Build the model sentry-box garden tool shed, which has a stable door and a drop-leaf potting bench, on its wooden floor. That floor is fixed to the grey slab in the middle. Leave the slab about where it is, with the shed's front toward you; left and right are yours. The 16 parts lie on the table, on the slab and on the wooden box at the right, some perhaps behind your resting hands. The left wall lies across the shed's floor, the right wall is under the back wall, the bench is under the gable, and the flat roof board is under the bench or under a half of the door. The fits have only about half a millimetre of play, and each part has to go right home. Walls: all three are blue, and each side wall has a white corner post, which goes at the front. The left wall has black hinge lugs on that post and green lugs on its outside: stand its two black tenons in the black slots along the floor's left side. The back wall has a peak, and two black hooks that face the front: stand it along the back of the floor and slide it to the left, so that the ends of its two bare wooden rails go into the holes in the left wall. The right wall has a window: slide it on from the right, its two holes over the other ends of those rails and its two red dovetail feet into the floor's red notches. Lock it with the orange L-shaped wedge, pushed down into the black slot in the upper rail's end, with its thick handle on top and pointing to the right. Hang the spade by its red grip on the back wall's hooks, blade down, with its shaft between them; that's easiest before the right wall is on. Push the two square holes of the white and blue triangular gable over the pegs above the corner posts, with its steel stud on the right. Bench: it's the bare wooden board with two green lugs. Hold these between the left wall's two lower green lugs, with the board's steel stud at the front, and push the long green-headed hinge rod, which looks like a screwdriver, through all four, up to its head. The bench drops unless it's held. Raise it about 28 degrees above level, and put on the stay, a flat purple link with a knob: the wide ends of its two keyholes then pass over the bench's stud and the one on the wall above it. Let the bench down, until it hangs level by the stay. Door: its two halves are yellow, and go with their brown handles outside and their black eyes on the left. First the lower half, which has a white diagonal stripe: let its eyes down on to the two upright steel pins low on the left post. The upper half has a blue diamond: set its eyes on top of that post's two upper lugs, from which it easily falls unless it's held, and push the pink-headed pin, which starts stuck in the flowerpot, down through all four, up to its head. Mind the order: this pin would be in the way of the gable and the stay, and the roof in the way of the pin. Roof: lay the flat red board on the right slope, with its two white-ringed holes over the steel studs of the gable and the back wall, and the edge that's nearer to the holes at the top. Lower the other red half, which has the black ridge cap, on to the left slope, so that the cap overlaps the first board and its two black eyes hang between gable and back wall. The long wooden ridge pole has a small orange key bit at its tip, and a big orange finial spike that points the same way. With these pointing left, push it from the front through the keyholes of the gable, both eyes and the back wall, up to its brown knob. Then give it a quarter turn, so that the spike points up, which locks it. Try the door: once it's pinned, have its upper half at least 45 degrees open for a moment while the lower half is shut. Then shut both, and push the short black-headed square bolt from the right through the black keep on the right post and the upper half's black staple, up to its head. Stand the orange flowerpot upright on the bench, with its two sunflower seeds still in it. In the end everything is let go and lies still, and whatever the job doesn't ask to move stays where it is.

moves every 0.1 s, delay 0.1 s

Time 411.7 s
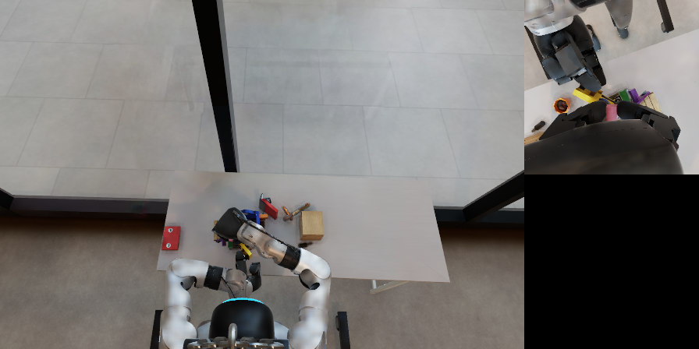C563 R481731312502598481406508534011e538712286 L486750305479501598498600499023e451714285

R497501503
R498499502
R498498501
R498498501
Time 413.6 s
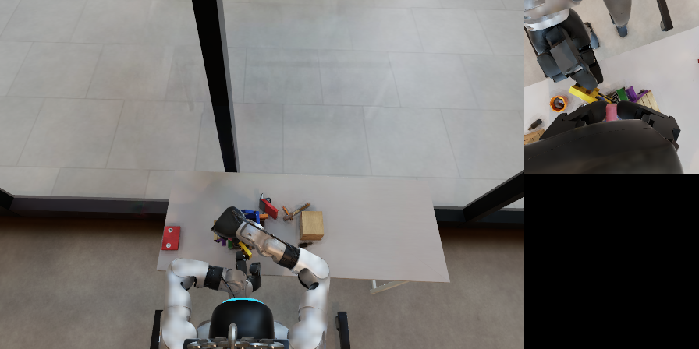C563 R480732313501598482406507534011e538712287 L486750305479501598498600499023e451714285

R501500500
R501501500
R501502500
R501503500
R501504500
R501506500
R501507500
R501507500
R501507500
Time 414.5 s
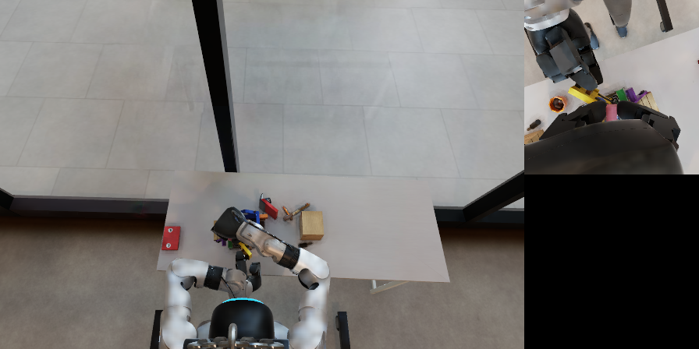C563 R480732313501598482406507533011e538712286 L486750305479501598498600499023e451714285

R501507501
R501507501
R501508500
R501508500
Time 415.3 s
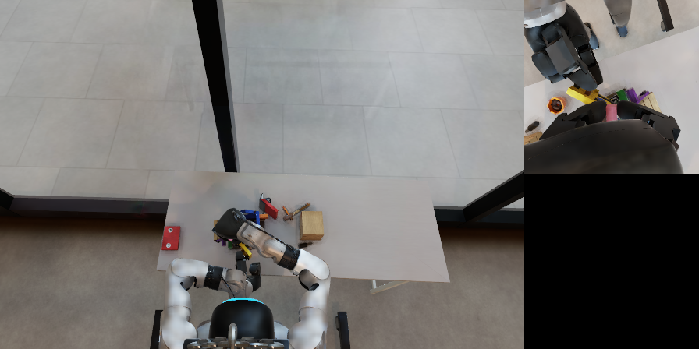C563 R480735313501598481406507534011e538713286 L486750305479501598498600499023e451714285

R500504500
R500503500
R500503500
R500503500
R500503500
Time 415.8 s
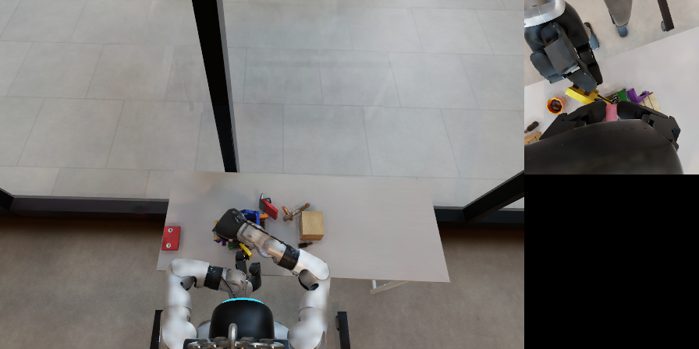C563 R480736313501598481406508534011e538713286 L486750304479501598498600499023e451714285

hold
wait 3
R500499500500502500493
R500498500
hold
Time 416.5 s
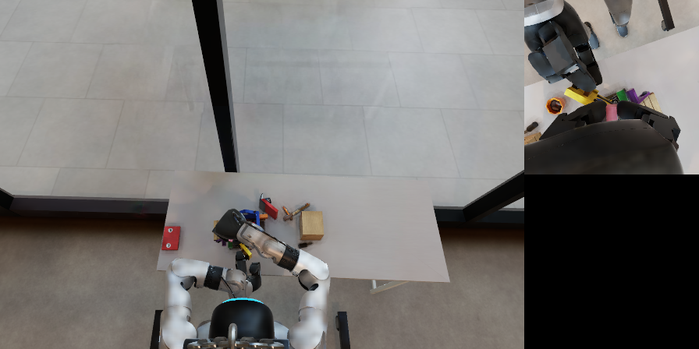C563 R480736313501598481406508534011e538713286 L486750304479501598498600499023e451714285

hold
R500499499
R500500499
R500501499
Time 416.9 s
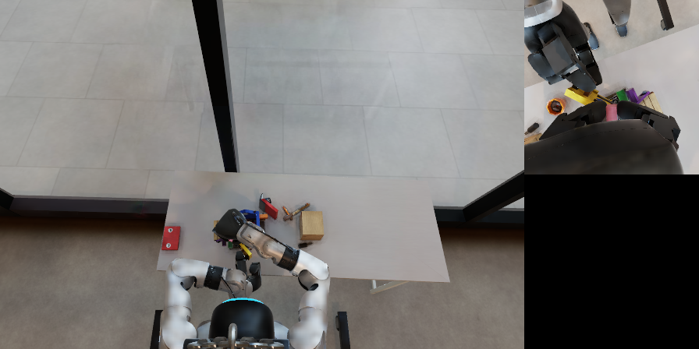C563 R480736313501598482407508535011e538714286 L486750304479501598498600499023e451714285

R500503500
R500504500
R500505500
R500505500
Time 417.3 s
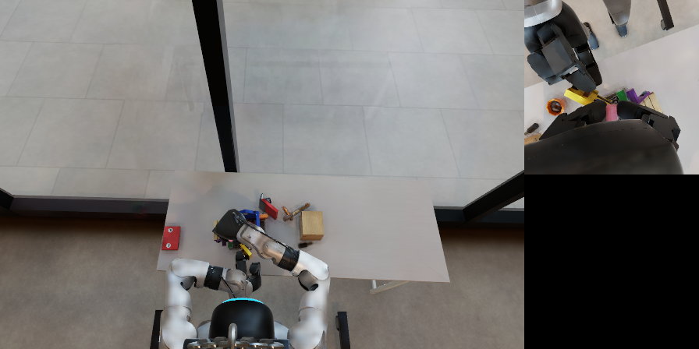C563 R480737313501598482407508535011e538714285 L486750304479501598498600499023e451714285

R500505500
R500505500
R500505500
R500505500
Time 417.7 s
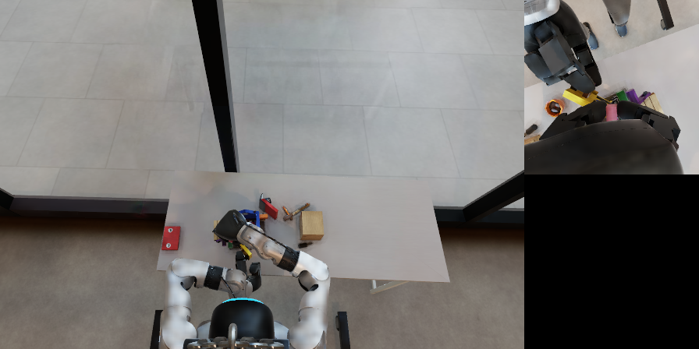C563 R480738313501598482407508536011e538714285 L486750304479501598498600499023e451714285

R500505500
R500505500
R500505500
R500505500
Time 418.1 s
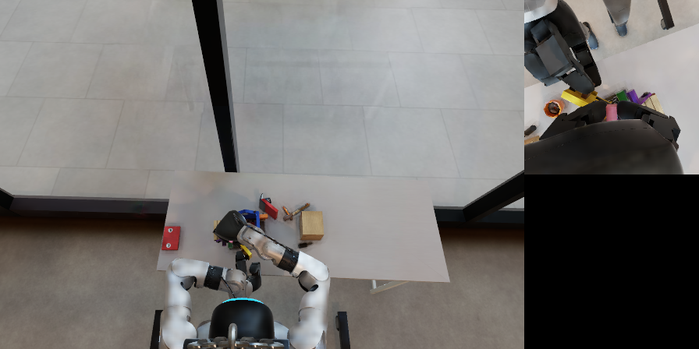C563 R480739313501598482407508536011e538715285 L486750304479501598498600499023e451714285

R500505500
R500505500
R500505500
R500504500
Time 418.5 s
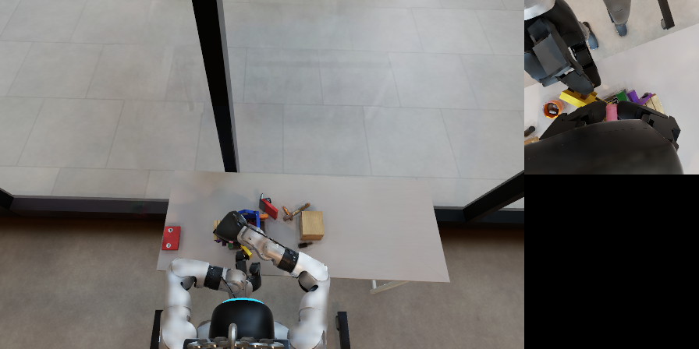C563 R480740313501598482407508536011e538715285 L486750304479501598498600499023e451714285

R500503500
hold
hold
hold
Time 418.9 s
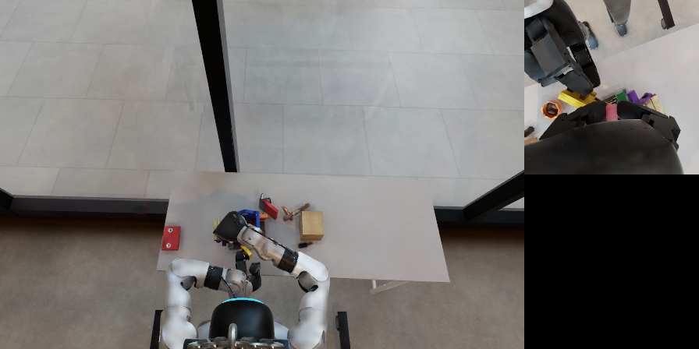C563 R480741313501598482407508536011e538716285 L486750304479501598498600499023e451714285

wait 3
R500500500500500501493 L500501500501500500514
R500499500 L500501500501500500507
R500500500 L500500500501500500505
hold
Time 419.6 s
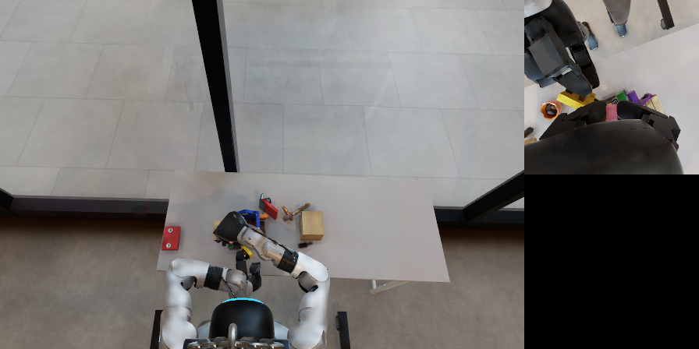C563 R480741313501598481407507536011e538716284 L486750305479500598498600499024e451714285

R500501500
R501502500
R501504500
R501506500
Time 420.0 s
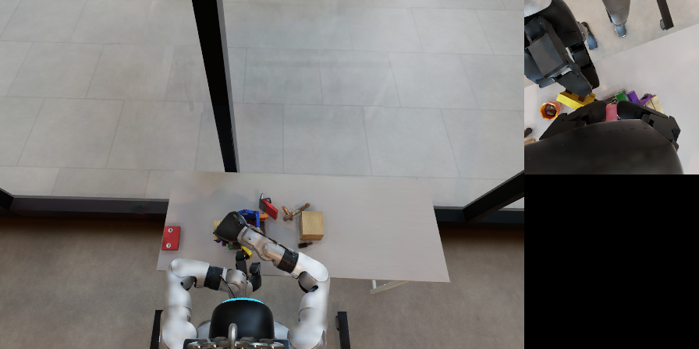C563 R480742313500598482407507535011e538716284 L486750305479500598498600500024e451714285

R500507500
R500507500
R500507500
R500506499
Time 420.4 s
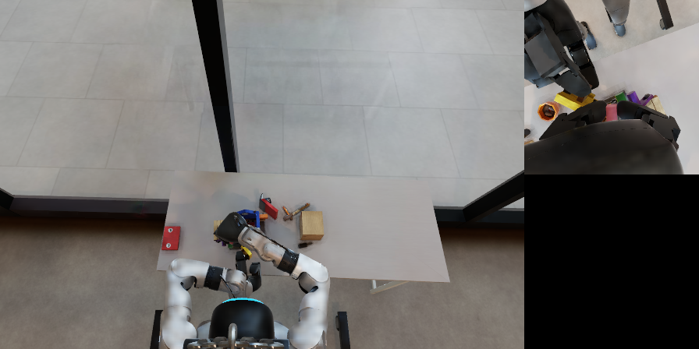C563 R480743313500598482407506535011e538717284 L486750304479500598498600500024e451714285

R500506499
R501506499
R501505499
R500500500500500500493
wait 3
R500501500500500500514
R500501500500500500511
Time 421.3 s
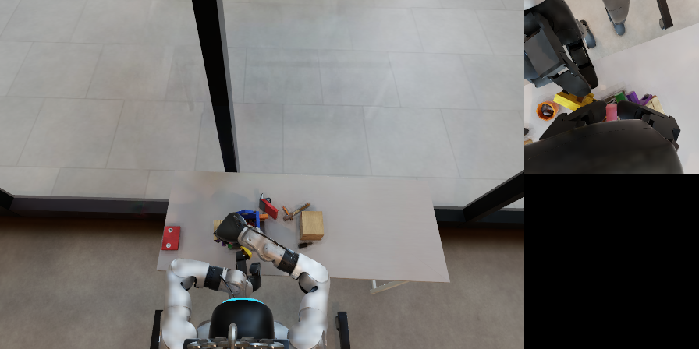C563 R480743313500598483406506535011e538717284 L486750304479500598498600500024e451714285

R500500500500500500508
R500500500500500500505
R500500500500500500505
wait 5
R499495500
R499491499
R497484499
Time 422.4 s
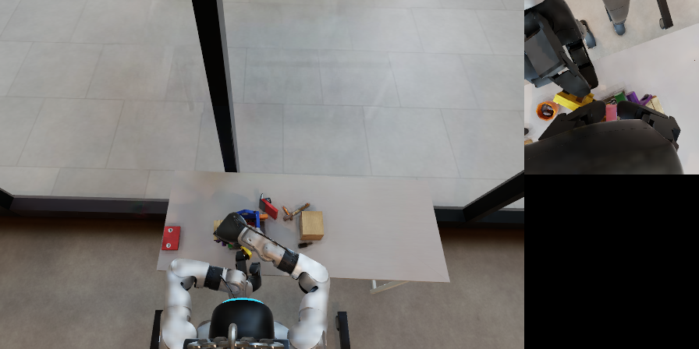C563 R480743313500598483406506535013e538717284 L486750304479500598498600500024e451714285

R495477499
R495474499
R495474498
R496482498
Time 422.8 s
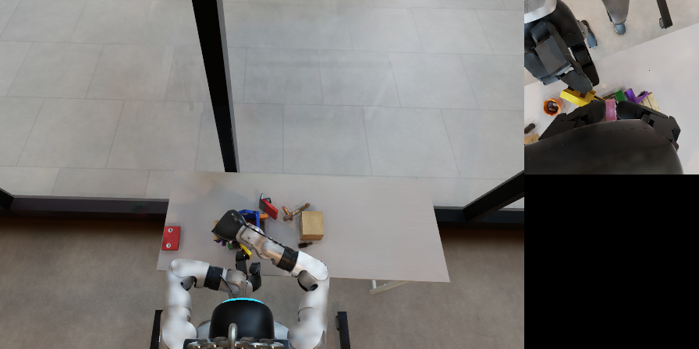C563 R479737313501599483407507535013e537714285 L486750304479500598498600500024e451714285

R497491498
R498496499
R498496499
R498497499
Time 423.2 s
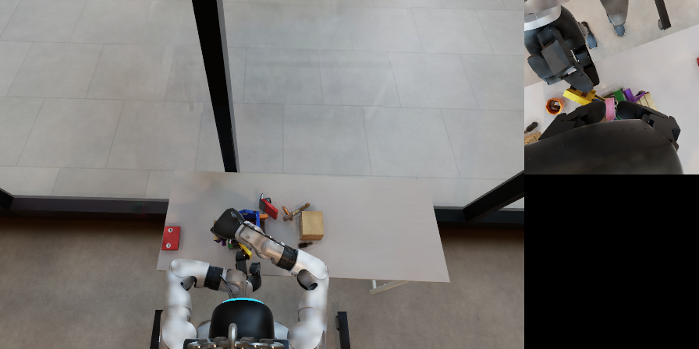C563 R479734313500598483407506535013e537713286 L486750304479500598498600500024e451714285

R498497499
R498497499
R499498500
hold
hold
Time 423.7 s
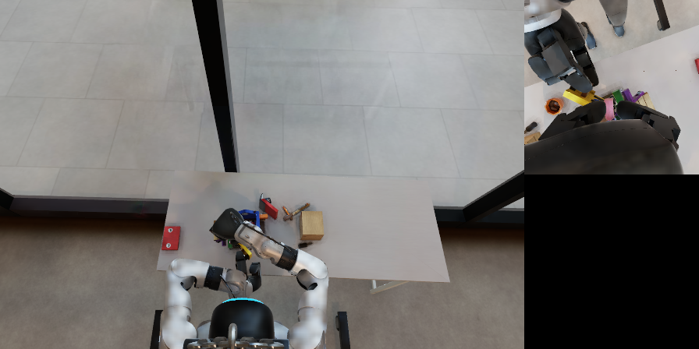C563 R478733313500599483406506535013e537713286 L486750304479500598498600500024e451714285

hold
L500500500500500500475
L500500500500500500475
L500500500500500500480
L500500500500500500480
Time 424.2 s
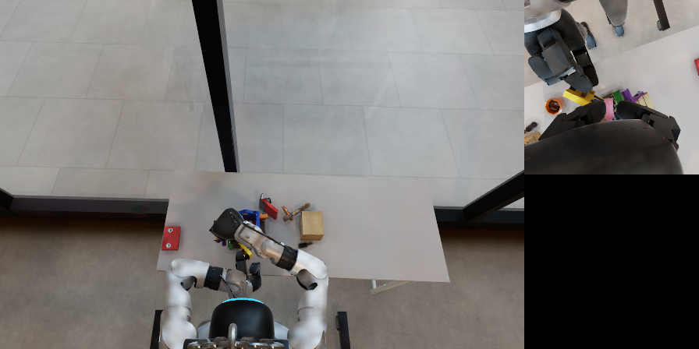C563 R478733313500599483406506535013e537713286 L486750304479500598498600500024e451714285

L500500500500500500480
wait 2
L503500501500493500490
L505500503500487500490
L504500504500487500490
L503500504500486500490
L504500504500484500490
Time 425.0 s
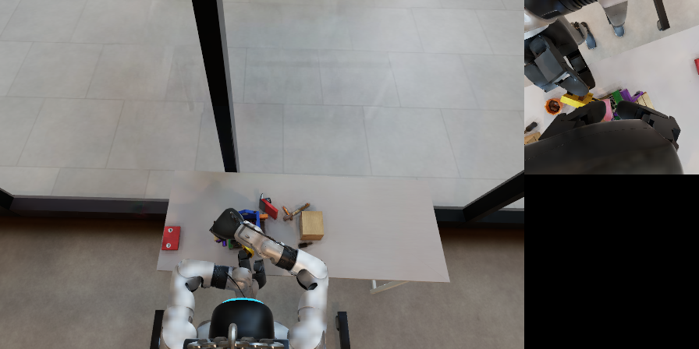C563 R478733313500599483406506535013e537713286 L488750305468499595498600500024e455716285

L502500504500486500490
L501500505500485500490
L503500505500484500490
L502500505500486500490
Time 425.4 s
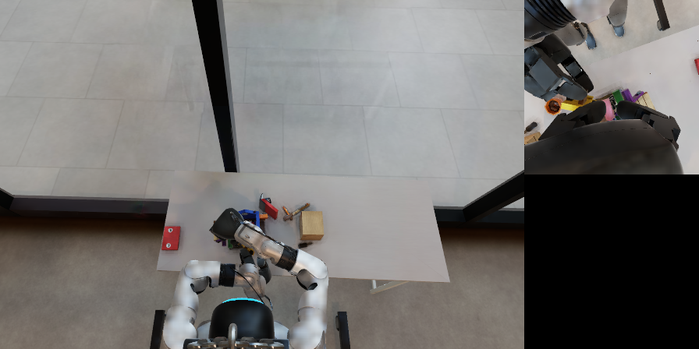C563 R478733313500599483406506535013e537713286 L490750307453499588498600500024e460717284

L502499505500485500490
L503499506500484500490
L501499505501486501490
L501499506501485501490
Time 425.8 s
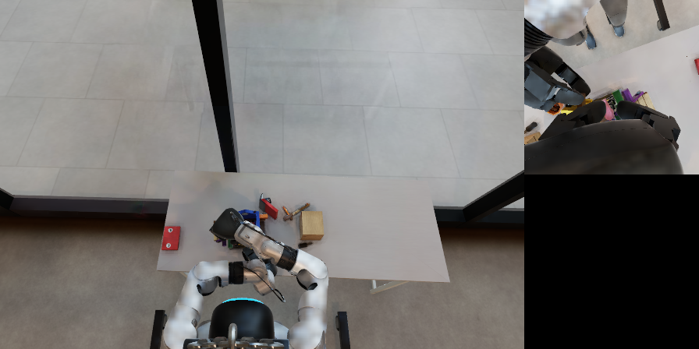C563 R478733313500599483406506535013e537713286 L491750308439499579498600499024e466717283

L503499506501484500490
L501499506501487500490
L500500506500488500490
L501500506500488500490
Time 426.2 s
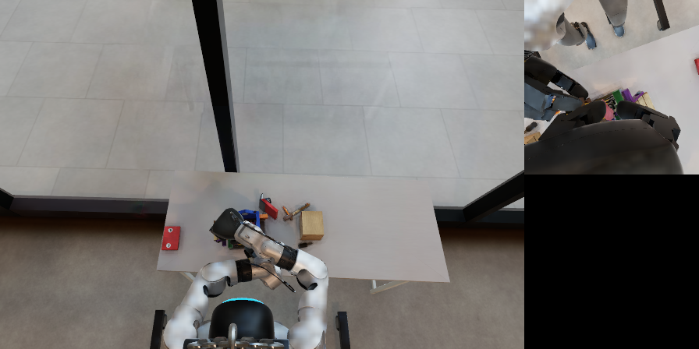C563 R478733313500599483406506535013e537713286 L493750310428499569498600500024e471716282

L500499505501490501490
L498499503501494501490
L499499501
L498499502
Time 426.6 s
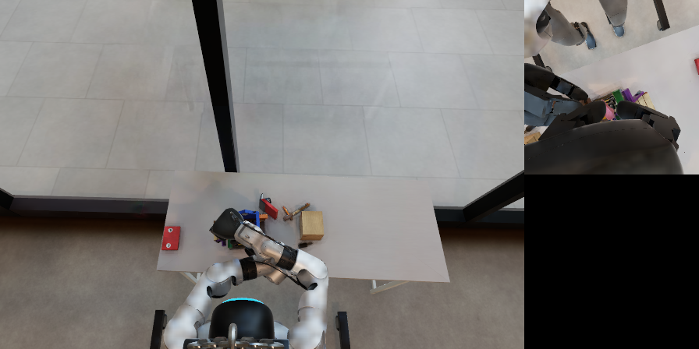C563 R478733313500599483406506535013e537713286 L493750311422499562499600499024e474715282

L499499501
hold
hold
hold
hold
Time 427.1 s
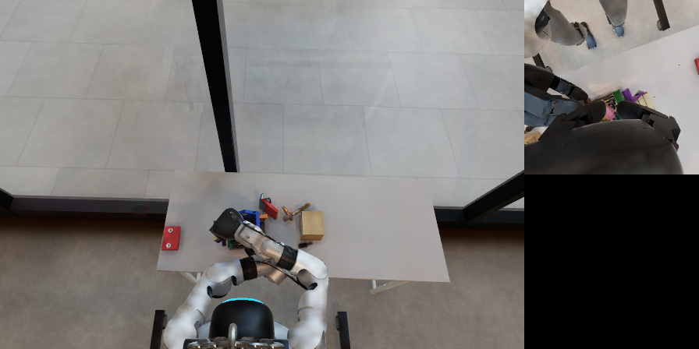C563 R478733313500599483406506535013e537713286 L493750311421499562499600499024e474715282

hold
L499499501500500500520
L499499501500500500520
L499499501500500500516
L501500500500501500511
L502501499499501499508
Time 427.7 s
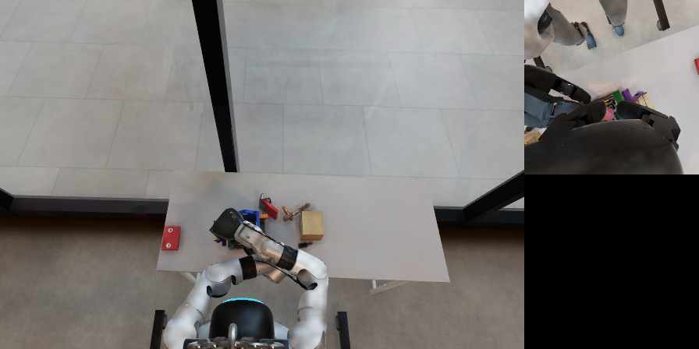C563 R478733313500599483406506535013e537713286 L492750312421498561497600500031e474714282

L501501499499501499506
L501501499499500499506
L501501499500500500505
L500501500500500500505
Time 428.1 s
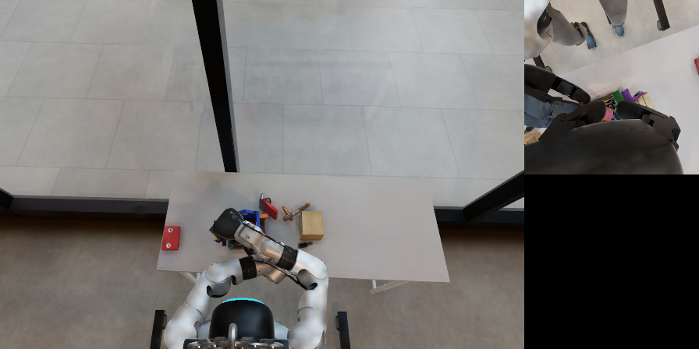C563 R478733313500599483406506535013e537713286 L493750311421498562498600500033e474714282

L500501500500500500505
L500501500500500500505
hold
hold
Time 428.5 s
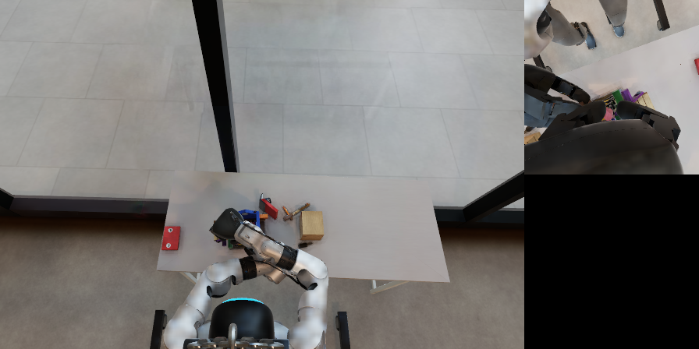C563 R478733313500599483406506535013e537713286 L493750311421499562498600500034e474715282

L501500497
L503499494
L506498492
L508499490
L507499491
L505499492
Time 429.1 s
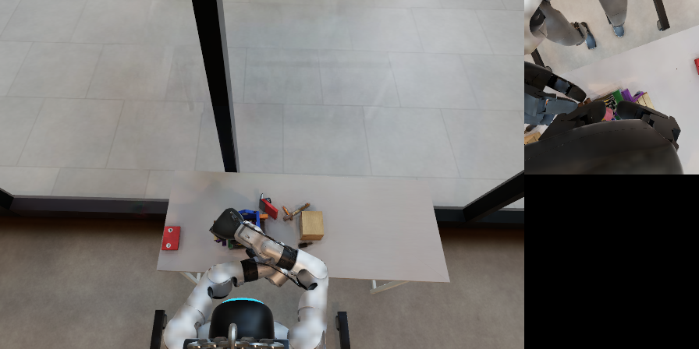C563 R478733313500599483406506535013e537713286 L494750309421497562497600501034e475715281

L506499492
L506499492
L506500492
L504500495
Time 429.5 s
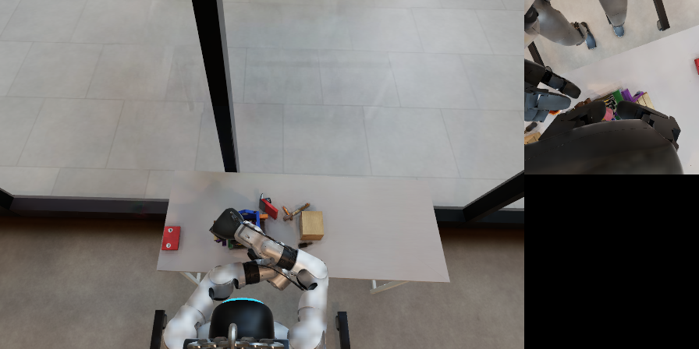C563 R478733313500599483406506535013e537713286 L496749307421497561497600501034e476716280

L503500496
L501500498
L501500498
L501500499
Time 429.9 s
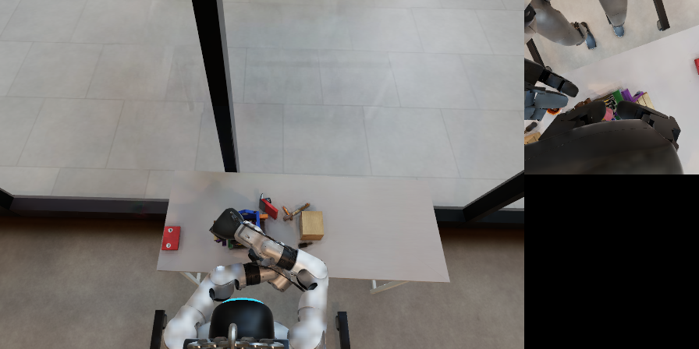C563 R478733313500599483406506535013e537713286 L496749306421497561497600501034e476716280

hold
hold
hold
hold
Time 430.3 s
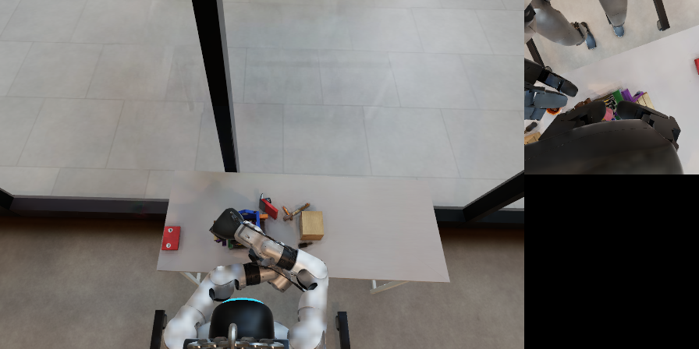C563 R478733313500599483406506535013e537713286 L496749306421498562498600500034e476716280

hold
R505494500500502502500 L499501500500506498464
R510488500500505504500 L497501499500513497464
R519481500499508508500 L497501499500519496475
R525479500499511511500 L499501498501521496493
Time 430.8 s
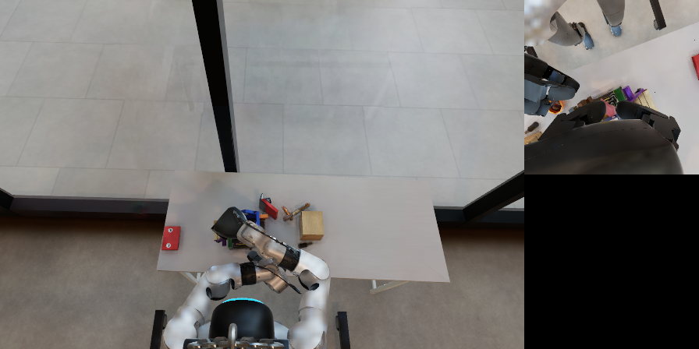C563 R480731313496599484408503538013e539713285 L495750306426501567500600499004e473717281

R531479501499514514500 L500501498501522496500
R533479500499515516500 L500501498500522497500
R535482501500516517500 L500501499499522497500
R535484501501516517500 L499501500499521498500
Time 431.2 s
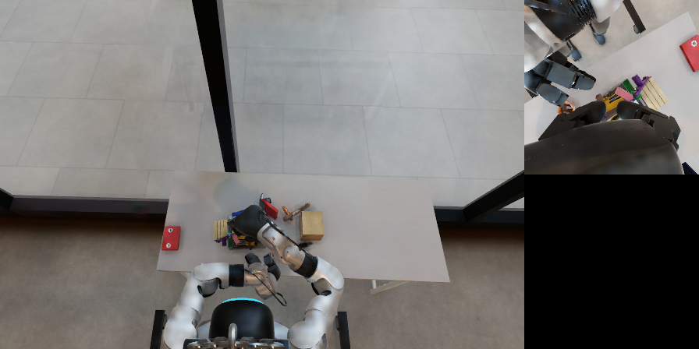C563 R491725314478596484416490553013e549715280 L494750305444504583504600498000e465718283

R535489502501516517500 L500501504499518498500
R535492502501516517500 L500500507500514499500
R535497502501516517500 L501499507501508499500
R536501502501516517500 L501499504501504500500
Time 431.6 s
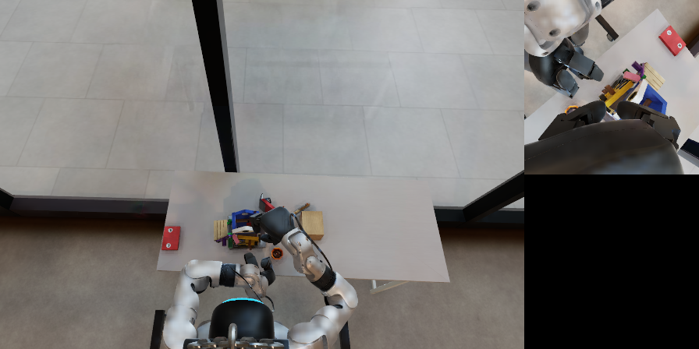C563 R504723314456589490432475569013e557720270 L493751306461507592505600494000e460716284

R534505502501515515500 L501499502
R530507501502513513500 L501498502
R524506501502510510500 L500498502
R519508501501507508500 L500498502
